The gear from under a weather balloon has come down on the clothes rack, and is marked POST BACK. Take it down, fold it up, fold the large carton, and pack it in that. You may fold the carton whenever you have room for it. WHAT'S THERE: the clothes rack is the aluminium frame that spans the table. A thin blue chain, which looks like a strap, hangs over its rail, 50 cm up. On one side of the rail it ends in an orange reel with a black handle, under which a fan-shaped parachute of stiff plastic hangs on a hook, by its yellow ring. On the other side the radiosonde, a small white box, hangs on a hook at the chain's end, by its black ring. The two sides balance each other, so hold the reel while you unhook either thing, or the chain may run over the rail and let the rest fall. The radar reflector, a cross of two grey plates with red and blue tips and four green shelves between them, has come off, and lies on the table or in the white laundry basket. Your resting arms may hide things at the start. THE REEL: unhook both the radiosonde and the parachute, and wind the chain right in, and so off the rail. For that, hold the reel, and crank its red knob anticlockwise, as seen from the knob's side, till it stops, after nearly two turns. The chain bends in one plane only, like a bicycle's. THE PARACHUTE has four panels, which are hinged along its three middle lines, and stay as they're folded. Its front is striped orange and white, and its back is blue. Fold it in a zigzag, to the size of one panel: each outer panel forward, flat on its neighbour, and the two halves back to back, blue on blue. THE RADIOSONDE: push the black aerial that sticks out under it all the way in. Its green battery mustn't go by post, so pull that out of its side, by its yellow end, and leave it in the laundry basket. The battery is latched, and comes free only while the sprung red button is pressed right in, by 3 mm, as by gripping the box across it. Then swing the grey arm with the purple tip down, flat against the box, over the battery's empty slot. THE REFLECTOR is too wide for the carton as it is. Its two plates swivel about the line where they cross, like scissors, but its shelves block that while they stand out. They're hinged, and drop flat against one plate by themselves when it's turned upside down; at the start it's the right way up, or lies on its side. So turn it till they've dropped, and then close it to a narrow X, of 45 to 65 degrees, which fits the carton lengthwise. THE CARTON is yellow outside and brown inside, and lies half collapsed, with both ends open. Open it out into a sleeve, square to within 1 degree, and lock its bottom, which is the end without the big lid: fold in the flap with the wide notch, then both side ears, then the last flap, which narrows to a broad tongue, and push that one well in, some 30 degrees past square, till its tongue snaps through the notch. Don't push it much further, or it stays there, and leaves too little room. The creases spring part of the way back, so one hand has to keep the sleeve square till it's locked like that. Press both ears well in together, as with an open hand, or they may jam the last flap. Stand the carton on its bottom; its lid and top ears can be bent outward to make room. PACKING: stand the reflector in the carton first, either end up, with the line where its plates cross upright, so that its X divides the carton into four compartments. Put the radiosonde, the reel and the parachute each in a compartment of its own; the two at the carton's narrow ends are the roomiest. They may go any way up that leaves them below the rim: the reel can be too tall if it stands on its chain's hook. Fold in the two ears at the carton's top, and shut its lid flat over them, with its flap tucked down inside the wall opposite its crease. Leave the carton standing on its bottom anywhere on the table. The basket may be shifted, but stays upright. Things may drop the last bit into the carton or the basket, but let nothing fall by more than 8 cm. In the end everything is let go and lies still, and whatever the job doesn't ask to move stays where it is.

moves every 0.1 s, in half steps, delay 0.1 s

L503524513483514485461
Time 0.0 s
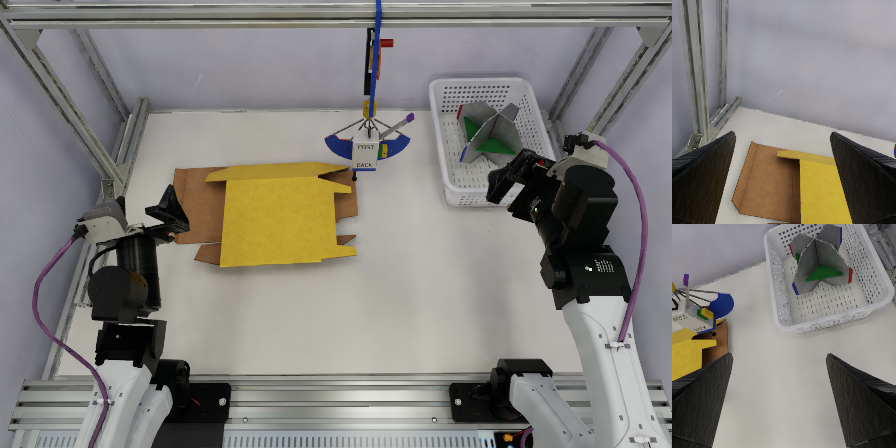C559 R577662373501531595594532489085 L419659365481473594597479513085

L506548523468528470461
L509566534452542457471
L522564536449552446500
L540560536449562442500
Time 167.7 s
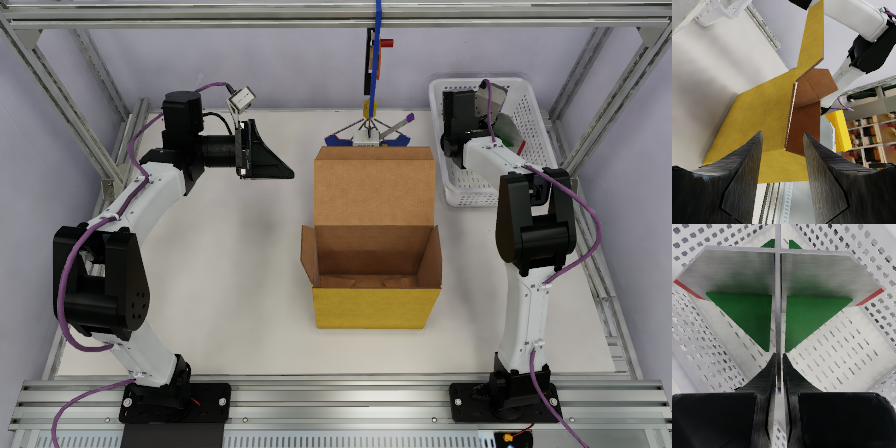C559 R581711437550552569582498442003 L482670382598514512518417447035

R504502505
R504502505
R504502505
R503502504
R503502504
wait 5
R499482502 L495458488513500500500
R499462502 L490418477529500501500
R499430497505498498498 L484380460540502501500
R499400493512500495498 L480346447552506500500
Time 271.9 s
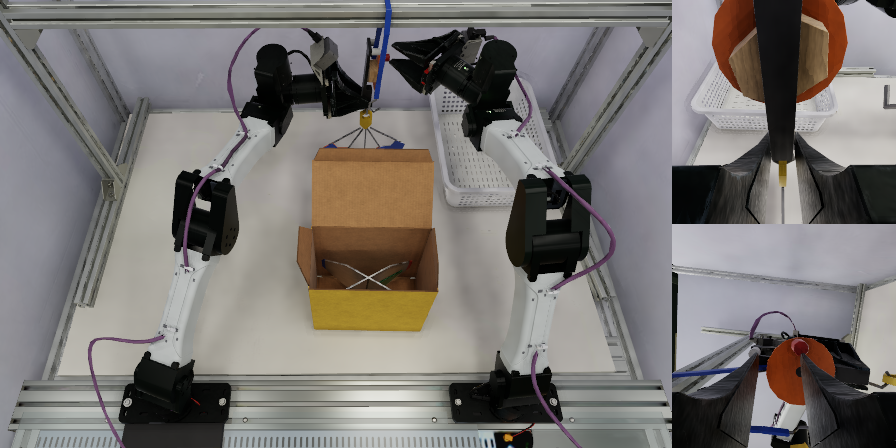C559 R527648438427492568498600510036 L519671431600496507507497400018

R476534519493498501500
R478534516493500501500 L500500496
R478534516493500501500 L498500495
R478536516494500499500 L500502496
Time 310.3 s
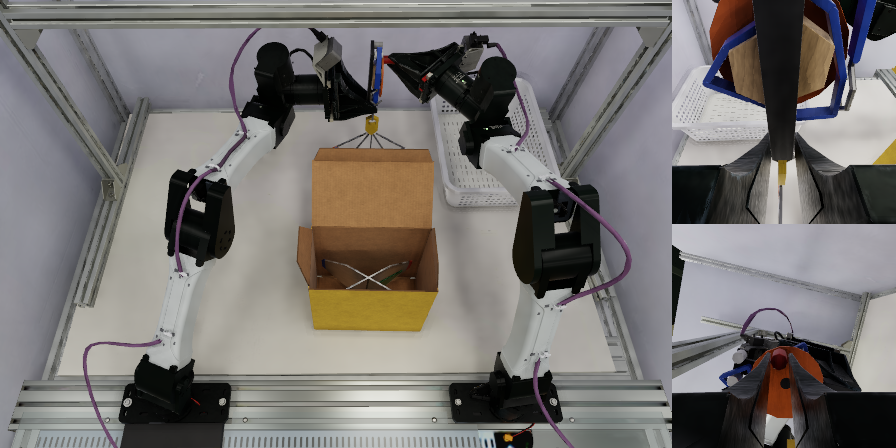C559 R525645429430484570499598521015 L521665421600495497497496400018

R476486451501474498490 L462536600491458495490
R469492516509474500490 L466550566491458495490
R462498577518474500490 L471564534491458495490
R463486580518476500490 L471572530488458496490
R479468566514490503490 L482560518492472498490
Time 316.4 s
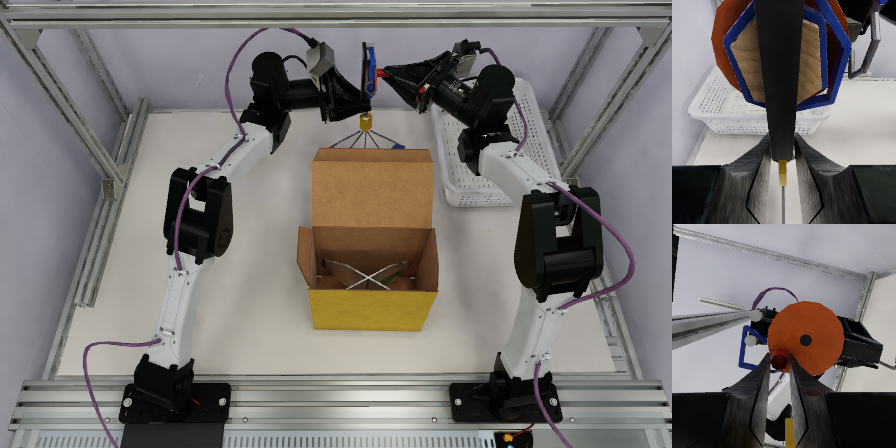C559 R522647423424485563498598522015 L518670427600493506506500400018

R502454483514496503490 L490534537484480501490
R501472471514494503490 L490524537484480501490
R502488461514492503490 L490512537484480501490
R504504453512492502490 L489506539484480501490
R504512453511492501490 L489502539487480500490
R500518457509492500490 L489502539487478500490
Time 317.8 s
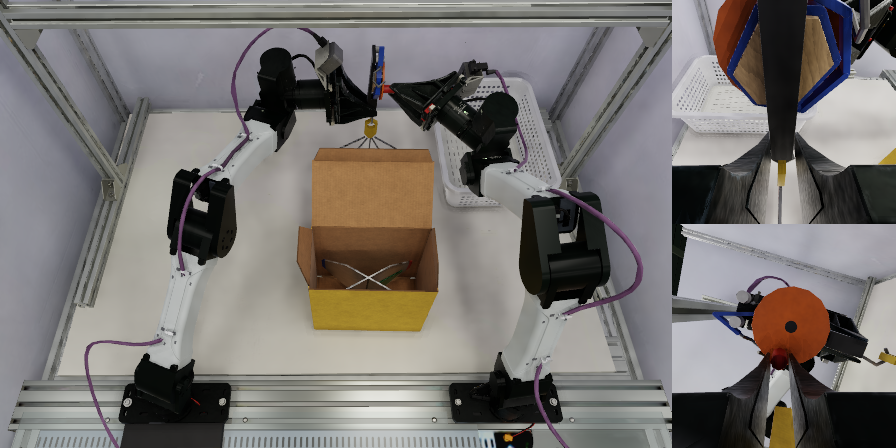C559 R525653418427479565496596526014 L521670424600496501501492400018

R475610530483484493490 L472448528503468495490
R474606541482486491490 L475440518506468492490
R475596548484488492490 L479422510511472492490
R479578559484490492490 L484412496518476491490
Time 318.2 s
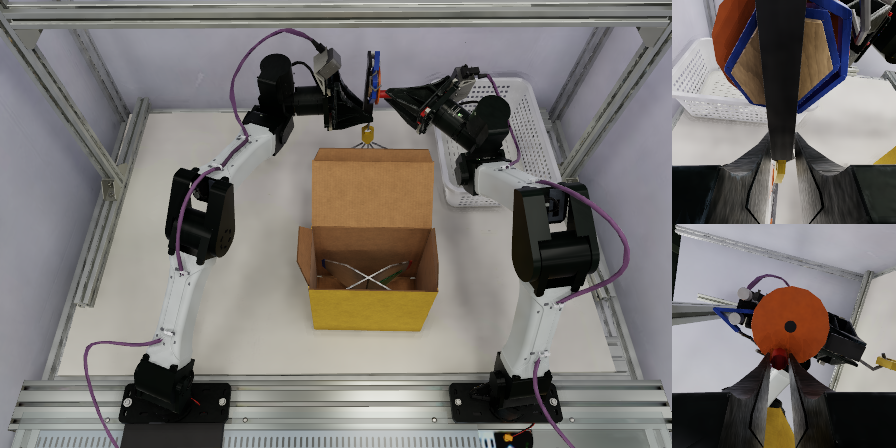C559 R524659421424481562495597523014 L519677425600499506506484401018

R483566572481496493490 L490410484523480490490
R487568565479500493490 L497412480523486490490
R493564571476506494490 L504420471525492491490
R501560577475514496490 L512428463527500491490
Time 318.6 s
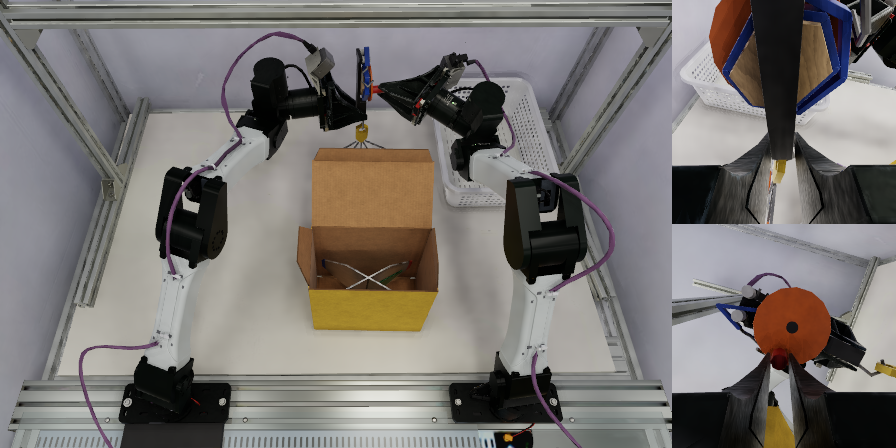C559 R520658424418482554495597524014 L516676427598499517517482403018

R501556581477516497490 L515434458526502493490
R505558577479518498490 L518434453525508495490
R510556577479522498490 L522434448525512495490
R511558575479522496490 L523434447525514495490
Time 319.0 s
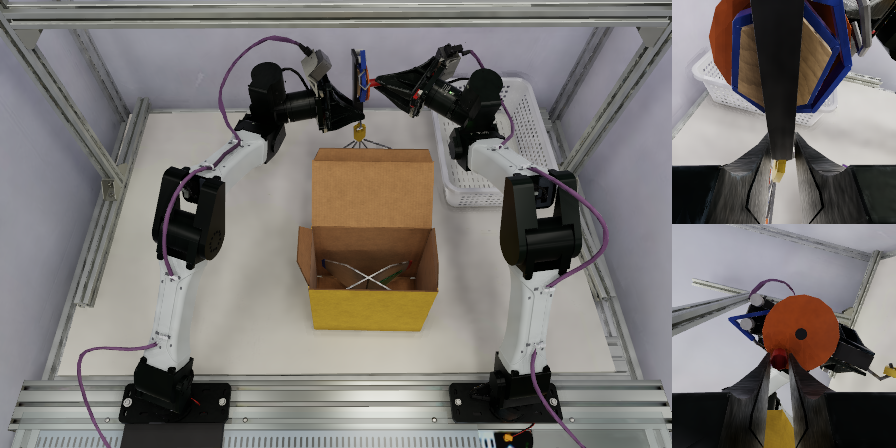C559 R519656427416484551495597522014 L515677428597499523522482404018

R511556575481522497490 L523434447528514494490
R511554574481522497490 L525434448528514494490
R511552571483522498490 L525434448527514496490
R511550571483522498490 L526434446525514495490
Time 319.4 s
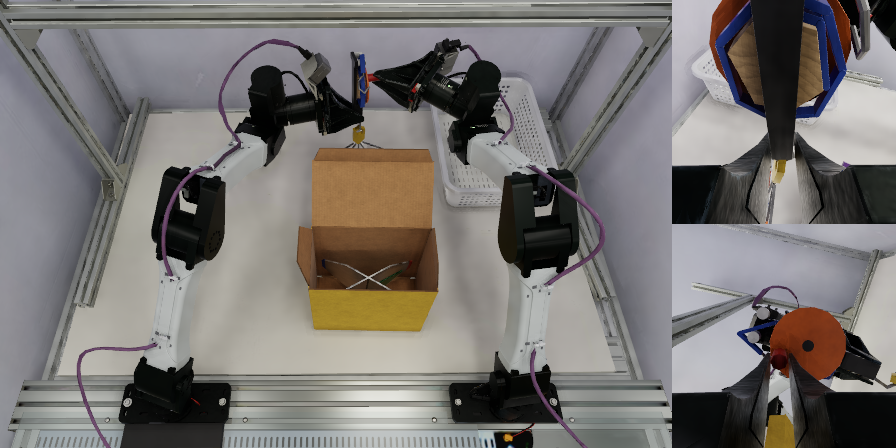C559 R518655429415486552495598519014 L514679428597499523523482404018

R511550566485522499490 L526434446525514495490
R512552565485522499490 L526434446525514495490
R514554564483522498490 L528434447525516495490
R514554564485522499490 L528434447525516495490
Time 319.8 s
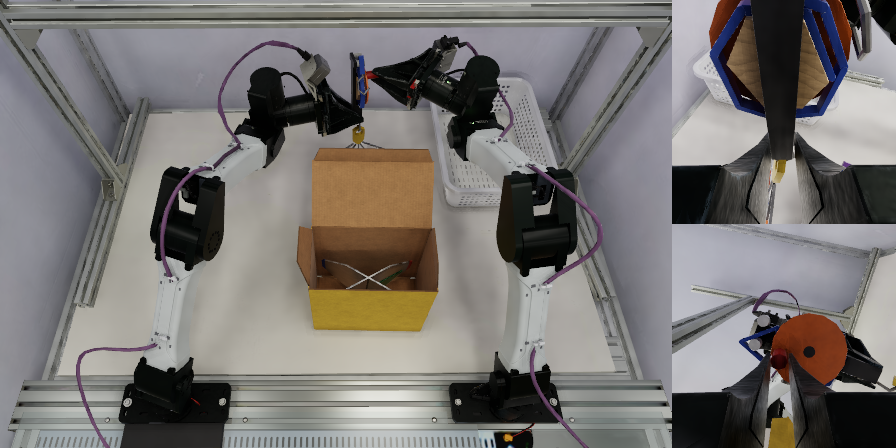C559 R517655430415487551496598517014 L514679427597498524523482404018

R515554562486524497490 L528432447524516497490
R516554560488524498490 L528434447524516497490
R516556560488524498490 L528436447524516497490
R516556560488524498490 L528434447522516496490
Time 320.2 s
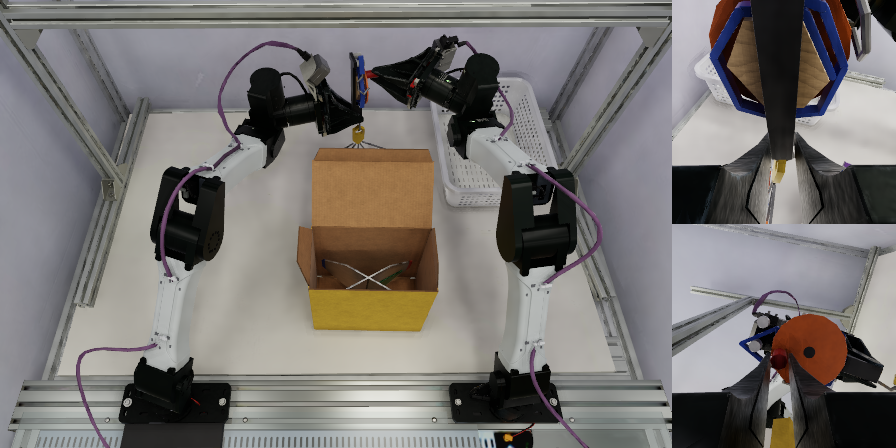C559 R517654430415488551496599516014 L514679428597498524524483404018

R516556560488524498490 L528434447522516496490
R516554560489524499490 L528434447524516497490
R515554557489524499490 L528434447524516497490
R517552554489522499490 L529432445524518497490
R517548549489522499490 L529428445525518495490
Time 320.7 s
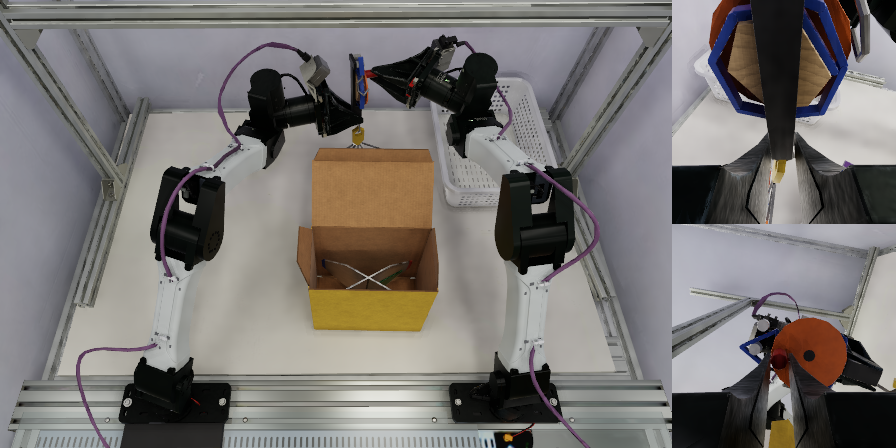C559 R517655432415488551496599515014 L514680428597498525524482405018

R517546549489522499490 L530426446527518496490
R518546548489522499490 L530426446527518496490
R518546548489522499490 L530426446527518496490
R518546548489522499490 L530426446527518496490
R518546548489522499490 L530426446527518496490
R518546548489522499490 L530426446527518496490
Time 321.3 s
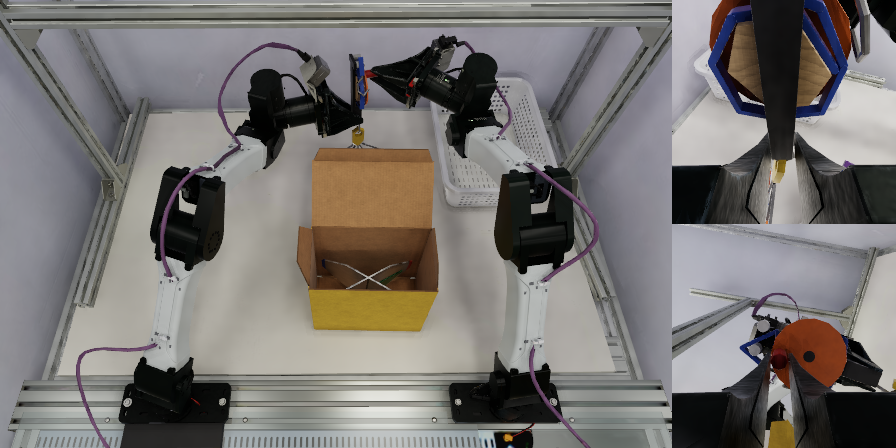C559 R517655432415488552496599515014 L514680428597499525524481405018

R517544545489522499490 L529424445527518496490
R517540541489520499490 L530422446530518495490
R517534533492518498490 L525418452531516493490
R514526525495514497490 L523414456531514493490
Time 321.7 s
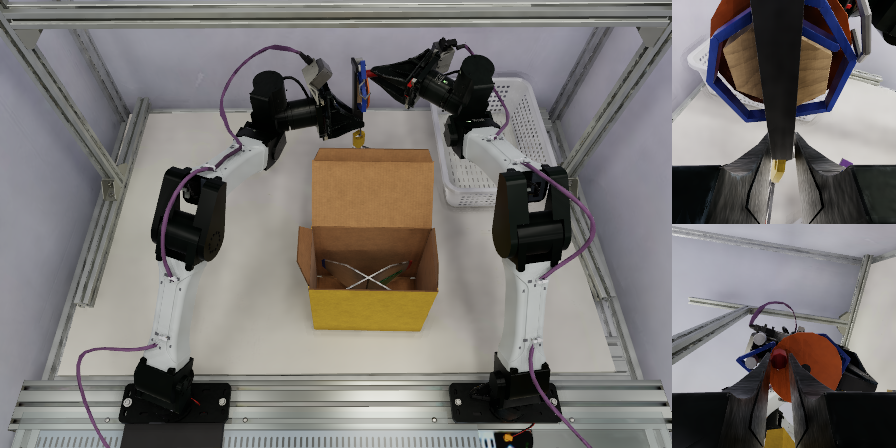C559 R517658435417489555496599514014 L515681426597500524523479405018

R512522520495512497490 L521412459531512493490
R511518517496510498490 L518414460531512493490
R511518517496510498490 L518414460531512493490
R512518515496510498490 L518412462531512493490
